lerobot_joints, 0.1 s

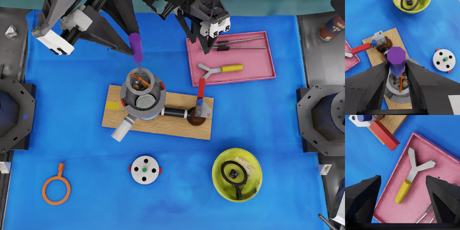R joints -31 27 -17 19 100 -63, 159 -73 157, -44 -11 -89, 75 51 -43, 49. L joints 22 -9 0 -36 71 53, 42 59 360, -36 -61 -71, -88 48 3, 15. Camera -129 7 668, 21 -3 -98, 1 -100 3
{"right_j1.pos": -31.0, "right_j2.pos": 27.4, "right_j3.pos": -17.2, "right_j4.pos": 19.4, "right_j5.pos": 100.0, "right_j6.pos": -63.1, "right_grip.pos": 73, "left_j1.pos": 22.1, "left_j2.pos": -9.4, "left_j3.pos": 0.3, "left_j4.pos": -36.3, "left_j5.pos": 71.0, "left_j6.pos": 53.2, "left_grip.pos": 23}

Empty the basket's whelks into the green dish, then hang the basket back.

{"right_j1.pos": -32.0, "right_j2.pos": 26.4, "right_j3.pos": -17.7, "right_j4.pos": 28.6, "right_j5.pos": 98.7, "right_j6.pos": -69.1, "right_grip.pos": 84, "left_j1.pos": 21.9, "left_j2.pos": -9.8, "left_j3.pos": -0.1, "left_j4.pos": -37.5, "left_j5.pos": 71.1, "left_j6.pos": 53.2, "left_grip.pos": 0}
